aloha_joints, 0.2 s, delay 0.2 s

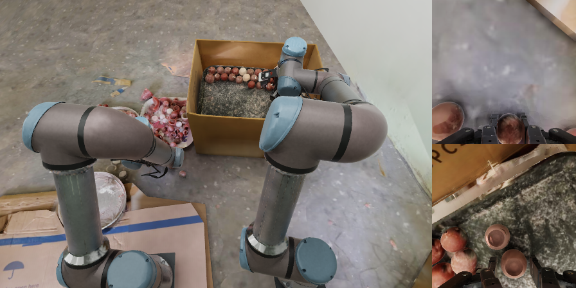R joints 74 -65 95 -130 -89 -65, 676 -290 249, 18 -2 -98, -76 63 -15, 44. L joints 79 -54 122 -157 -90 -6, 509 284 16, -1 1 -100, 9 100 0, 30. Camera -80 14 1112, 52 -2 -85, -6 -100 -2
[1.372, -0.948, 2.134, -2.743, -1.565, -0.096, 0.34, 1.300, -1.138, 1.661, -2.263, -1.546, -1.139, 0.51]

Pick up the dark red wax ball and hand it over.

[1.375, -1.026, 2.140, -2.680, -1.571, -0.093, 0.00, 1.299, -1.174, 1.646, -2.213, -1.548, -1.140, 0.52]
